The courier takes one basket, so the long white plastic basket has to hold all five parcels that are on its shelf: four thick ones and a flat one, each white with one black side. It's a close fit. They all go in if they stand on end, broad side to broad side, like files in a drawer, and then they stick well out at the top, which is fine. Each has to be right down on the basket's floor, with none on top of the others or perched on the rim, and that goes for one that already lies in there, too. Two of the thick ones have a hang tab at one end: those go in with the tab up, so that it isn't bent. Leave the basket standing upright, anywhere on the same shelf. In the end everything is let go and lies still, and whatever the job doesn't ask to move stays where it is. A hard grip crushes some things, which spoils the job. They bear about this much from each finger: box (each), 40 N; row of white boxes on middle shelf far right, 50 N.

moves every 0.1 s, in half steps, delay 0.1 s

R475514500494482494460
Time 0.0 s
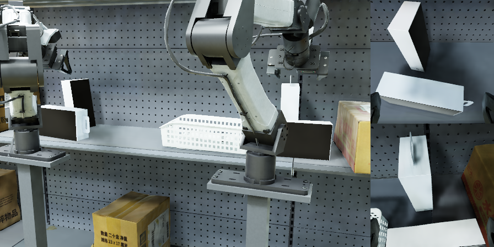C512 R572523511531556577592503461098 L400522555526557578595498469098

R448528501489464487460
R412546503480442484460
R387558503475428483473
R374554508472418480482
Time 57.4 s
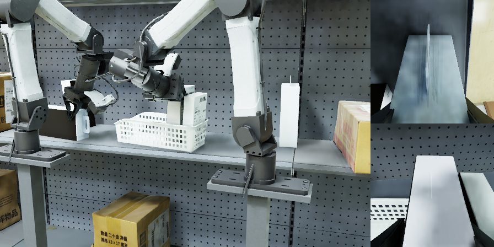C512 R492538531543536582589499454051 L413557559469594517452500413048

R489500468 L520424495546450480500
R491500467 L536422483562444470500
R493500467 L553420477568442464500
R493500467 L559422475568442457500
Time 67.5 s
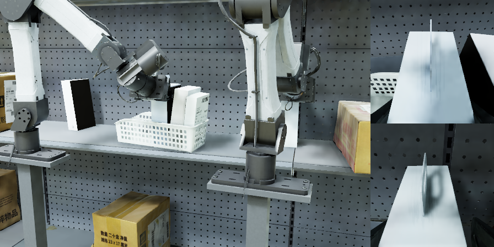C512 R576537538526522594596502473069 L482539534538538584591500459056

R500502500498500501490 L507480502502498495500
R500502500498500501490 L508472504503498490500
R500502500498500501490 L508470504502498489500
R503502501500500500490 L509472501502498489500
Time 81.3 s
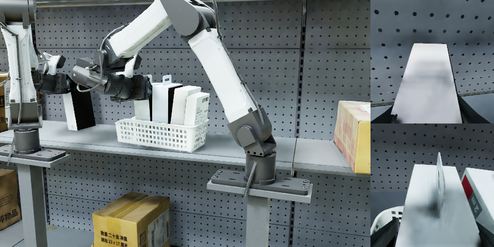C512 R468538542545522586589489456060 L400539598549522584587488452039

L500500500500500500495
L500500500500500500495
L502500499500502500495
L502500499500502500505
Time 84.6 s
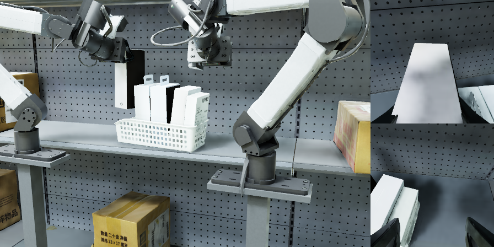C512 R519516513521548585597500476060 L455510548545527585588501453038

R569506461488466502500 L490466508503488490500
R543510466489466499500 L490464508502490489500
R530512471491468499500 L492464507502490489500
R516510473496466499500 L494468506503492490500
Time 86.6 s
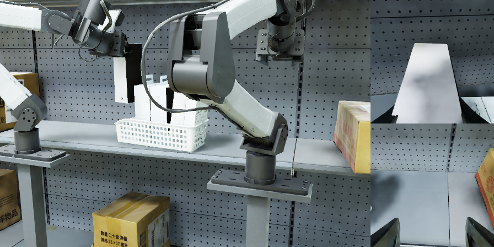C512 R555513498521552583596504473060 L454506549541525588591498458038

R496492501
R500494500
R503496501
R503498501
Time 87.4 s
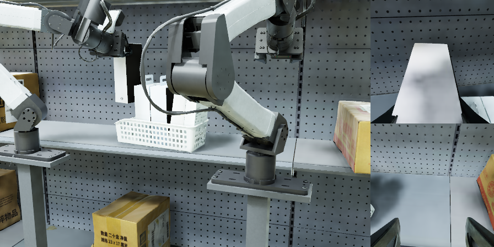C512 R555512499520549585597503475060 L454506549542525587591498458038

R502504499
R502504499 L504510499499498492500
R504504499 L507518495498496482500
R502504499 L507536495499496484500
R502504499 L506556494499496490500
R502504499 L501564497500494494500
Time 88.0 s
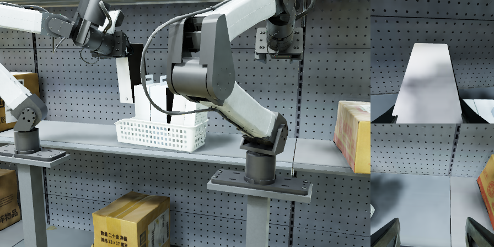C512 R555512499521549585597503475060 L456508548544523587590491457038

L500560500500494494500
L499566503501494496500
L500570500501494496500
L500574500
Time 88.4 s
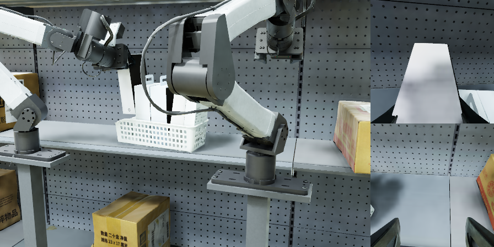C512 R555512499521549584597503474060 L457516548544522587590489458038

L499576498
L497572499500496500500
L495570498501498502500
L494556500
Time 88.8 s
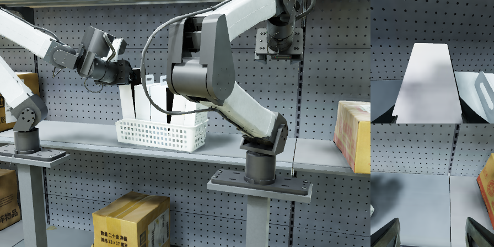C512 R555512499521550584597503474060 L457527548543522588590490458038

L491548499501498502500
L492536501
L491534499
L489538499500498506500
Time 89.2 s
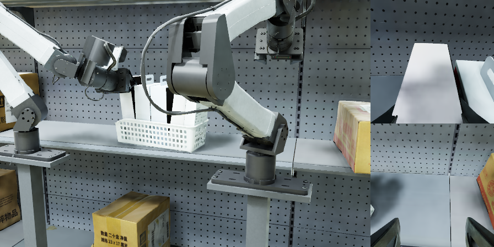C512 R555512499521550584597503474060 L457531548543522588590489459038

L489544499501498508500
L489540498501498508500
L489534498500498506500
L487526498500498506500
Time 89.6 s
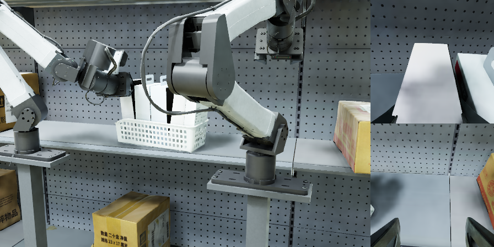C512 R555512499521550584597503474060 L458534548543522588590490458038

L485524501500498506500
L485524501500498506500
L485524501500498506500
L487520500500498506500
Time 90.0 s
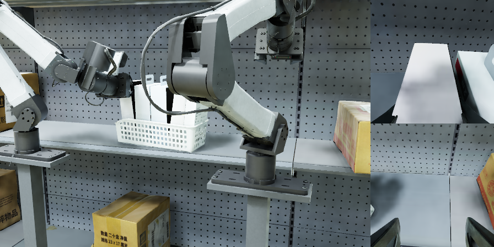C512 R555512499521550584597503474060 L457535548543523588590490458038

L492512501
L496506501
L496502501
hold
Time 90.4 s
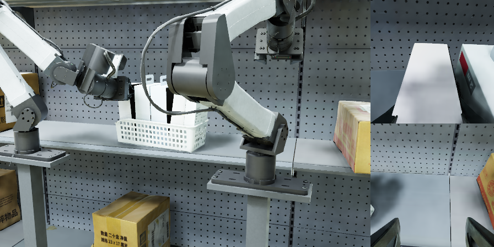C512 R555512499521550584597503474060 L456537548542523588591492459038

hold
hold
hold
hold
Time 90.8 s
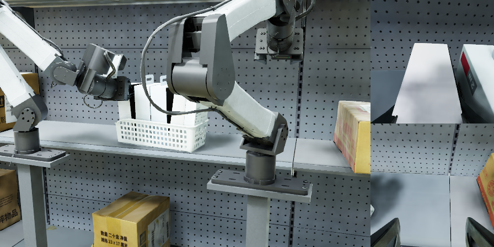C512 R555512499521550584597503474060 L456537548542523588591492459038

L500502500500500500514
L500502500500500500513
L500502500500500500508
L501504497
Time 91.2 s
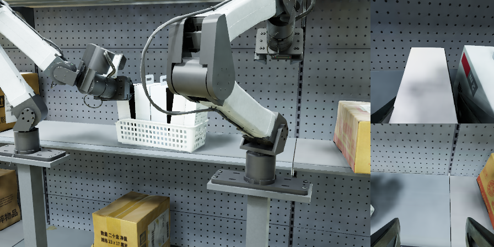C512 R555512499521550584597503474060 L456536548541523588591492460050

L501504497
L501504497
L494504494499500504500
L486504490498498507500
L482498485499498509500
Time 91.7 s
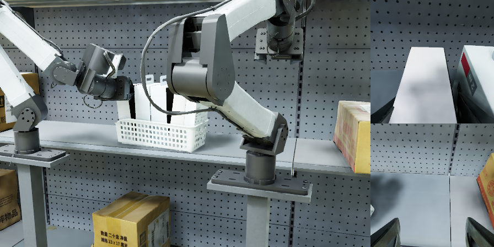C512 R555512499521550584597503474060 L456537547541523588591492460050

L481490483500496506500
L483484482499496504500
L486478484
L487474488
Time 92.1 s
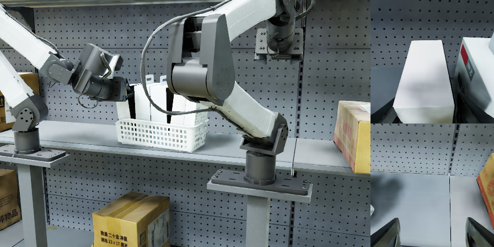C512 R555512499521550584597503474060 L454537544541524588591493459050

L487472488
L487474488
L487474486
L487476488
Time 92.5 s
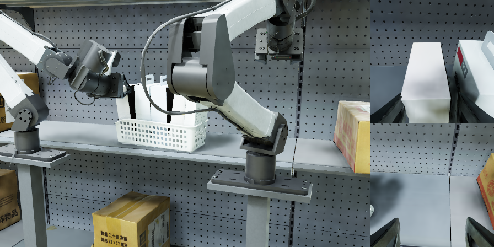C512 R555512499521550584597503474060 L452534541541524588591493459050

L485476488503498503500
L481478488503498508500
L476480487501500510500
L478478484495510521500
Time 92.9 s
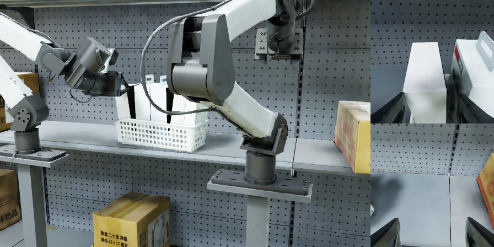C512 R555512499521550584597503474060 L451532538542525587591494458050

L478482484489520529500
L474468517482516527500
L472462548477510525500
L467470575478502527500
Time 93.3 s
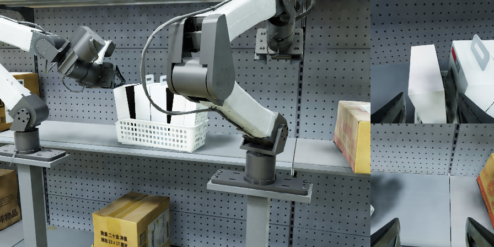C512 R555512499521550584597503474060 L448527539544532584589496455050

L471482576478506527500
L477502561481510526500
L479508550486512520500
L488518532488512515500
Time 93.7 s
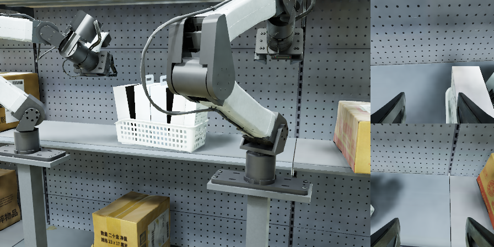C512 R555512499521550584597503474060 L440524554533543584593499464050

L493524523489510512500
L506516511494510508500
L510512503496510506500
L510504499499508503500
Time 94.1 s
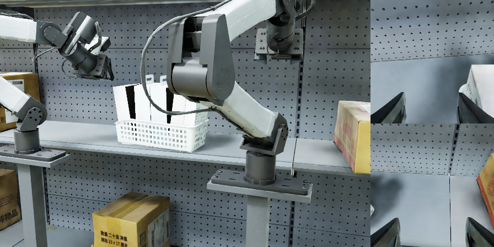C512 R555512499521550584597503474060 L437527558530549582593503464050

L506498500500506500500
L504498501
L504498501
hold
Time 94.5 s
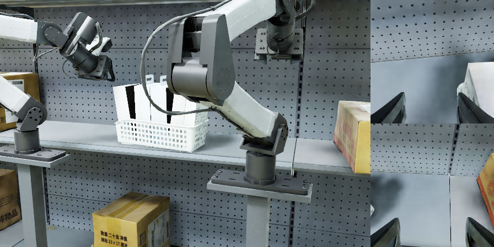C512 R555512499521550584597503474060 L438527558532550581592503462050

hold
hold
hold
hold
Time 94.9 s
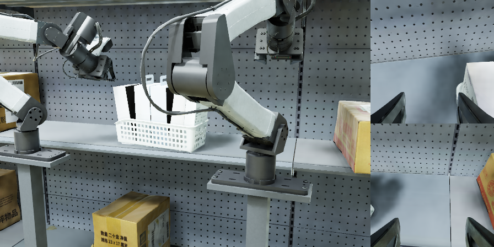C512 R555512499521550584597503474060 L438527558533550580592504460050

hold
hold
hold
hold
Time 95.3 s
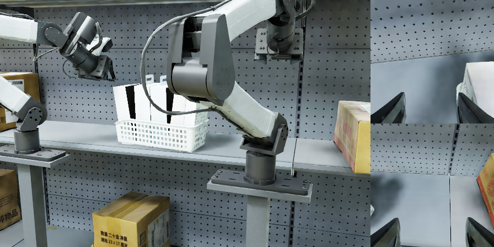C512 R555512499521550584597503474060 L438527558533550580592504460050

hold
hold
hold
hold
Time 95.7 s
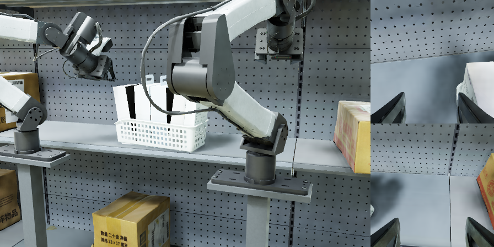C512 R555512499521550584597503474060 L438527558533550580592504460050

hold
